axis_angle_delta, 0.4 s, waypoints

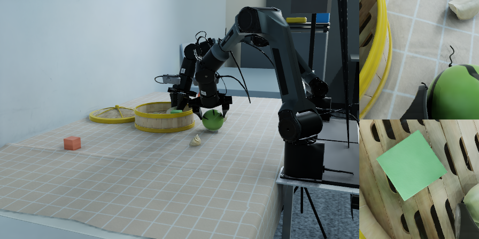R 476 -81 47, 16 33 -93, 87 -48 -2, 22. L 319 -22 57, 8 -64 -77, -96 -25 11, 71. Camera -70 1241 368, 36 -90 -24, -93 -37 -1

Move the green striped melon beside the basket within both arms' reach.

right position: 0.0 0.0 0.0; gripper: 4.0
left position: 0.0 0.0 0.0; rotation: 0.06 -0.72 0.69 0.1; gripper: 6.5
